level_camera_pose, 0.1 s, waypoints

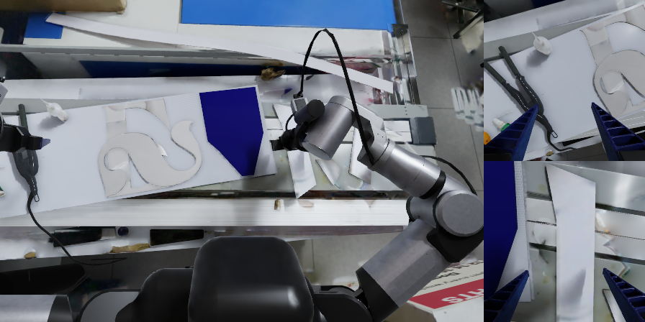R 202 812 275, -6 96 27, 98 1 19, 103. L -469 684 235, 6 93 37, 99 0 -17, 79. Camera 860, 5 96 26, 100 -5 0
R551703319494596527598501519103 L383671309506593537599500483079

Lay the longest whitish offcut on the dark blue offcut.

R552705319494597525598500520103 L383671309506593537599500484079
